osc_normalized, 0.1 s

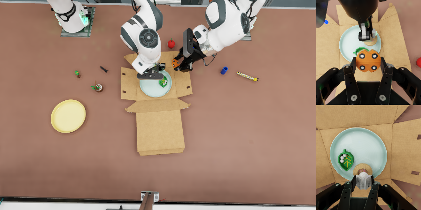R 358 -12 76, -18 -1 -98, -1 -100 1, 41. L 365 111 161, -1 -61 -79, -100 1 0, 55. Camera 838 29 927, -32 -1 -95, -2 100 0

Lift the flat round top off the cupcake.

[0.000, 0.000, 0.000, 0.000, 0.000, 0.000, 0.39, 0.000, 0.000, 0.000, 0.000, 0.000, 0.000, 0.07]
